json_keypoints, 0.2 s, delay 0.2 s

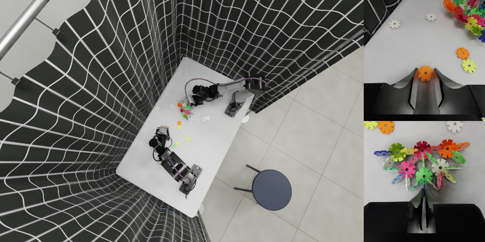R 255 -129 34, 40 56 -73, 81 -58 0, 2. L 330 107 25, 37 -88 -30, -91 -40 6, 30. Camera 118 252 1385, 10 -18 -98, -85 -52 1
{"right": {"points": [206.9, -195.5, 121.4, 246.3, -122.2, 34.3, 264.2, -135.1, 34.4]}, "left": {"points": [286.1, 212.4, 60.6, 307.5, 96.8, 26.2, 352.9, 116.8, 23.1]}}

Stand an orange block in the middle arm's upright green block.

{"right": {"points": [175.8, -269.5, 125.7, 197.3, -188.7, 39.1, 215.7, -196.4, 38.8]}, "left": {"points": [281.9, 157.3, 128.6, 298.4, 45.7, 86.5, 315.1, 53.1, 78.3]}}
